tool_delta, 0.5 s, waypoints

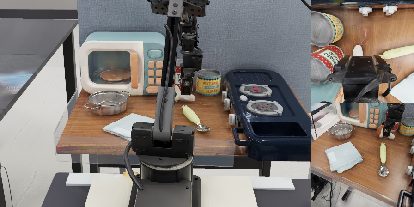R 79 443 1163, -1 99 12, -3 12 -99, 51. Camera 495, 0 39 92, 100 0 0

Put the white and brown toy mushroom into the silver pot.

R500497535502500499500
